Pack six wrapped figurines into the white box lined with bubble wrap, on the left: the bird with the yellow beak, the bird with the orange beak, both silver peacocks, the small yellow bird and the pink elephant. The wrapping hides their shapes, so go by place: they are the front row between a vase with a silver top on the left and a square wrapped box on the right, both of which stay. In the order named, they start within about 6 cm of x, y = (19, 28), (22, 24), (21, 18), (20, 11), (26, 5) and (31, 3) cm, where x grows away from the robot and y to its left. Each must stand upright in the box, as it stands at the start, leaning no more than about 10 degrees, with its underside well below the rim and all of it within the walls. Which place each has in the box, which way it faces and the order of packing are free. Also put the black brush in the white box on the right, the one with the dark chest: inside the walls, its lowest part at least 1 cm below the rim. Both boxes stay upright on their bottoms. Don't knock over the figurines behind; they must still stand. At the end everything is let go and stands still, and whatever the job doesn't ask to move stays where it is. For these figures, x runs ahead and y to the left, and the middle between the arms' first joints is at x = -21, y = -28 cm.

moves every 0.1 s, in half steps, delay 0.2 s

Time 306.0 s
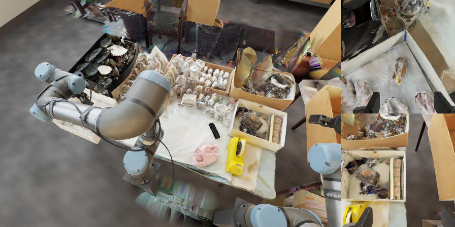C559 R649660330519588544593498464087 L387715397517596522560508420071

L659560564532584533500
L652552547531578531500
L635542530525568527500
L607530517520552520500
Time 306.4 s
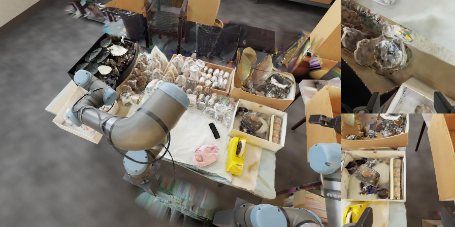C559 R649660330519588544593498464087 L415727411512593535507534406071

L569518508513532512500
L531508503507514506500
L508502499
hold
